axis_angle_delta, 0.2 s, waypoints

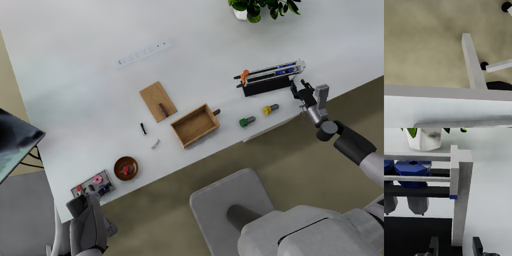R 484 -455 64, 94 -16 -31, -16 -99 0, 39. L 417 532 35, 26 2 -96, -10 100 0, 51. Camera 283 172 1120, 20 -9 -98, -41 -91 0

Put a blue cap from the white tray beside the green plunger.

right position: 0.0 0.0 0.0; rotation: -0.68 -0.39 -0.62 0.1; gripper: 4.0
left position: -0.1 0.0 -0.8; rotation: -0.38 0.73 0.57 0.1; gripper: 5.0
